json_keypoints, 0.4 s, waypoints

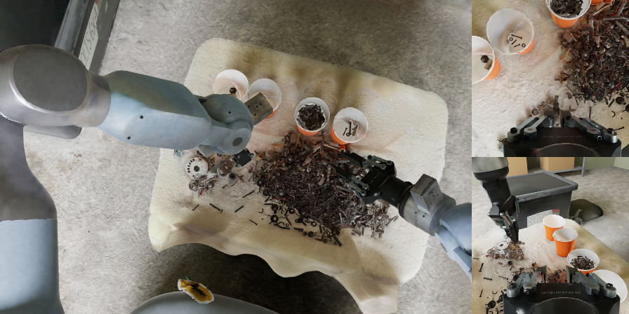R 482 -129 171, 39 75 -54, 89 -46 0, 30. L 467 74 90, 12 -5 -99, -64 -77 -4, 10. Camera 132 -10 1302, 26 7 -96, 25 -97 0
{"right": {"points": [435.4, -218.9, 235.3, 460.3, -117.6, 171.0, 504.3, -140.6, 171.1]}, "left": {"points": [453.0, 79.8, 208.8, 457.1, 62.1, 89.3, 476.7, 85.4, 90.4]}}

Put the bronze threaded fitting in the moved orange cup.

{"right": {"points": [435.4, -218.9, 235.5, 460.3, -117.6, 171.2, 504.4, -140.5, 171.3]}, "left": {"points": [575.7, 118.3, 250.6, 584.9, 107.1, 130.9, 598.1, 125.8, 132.4]}}
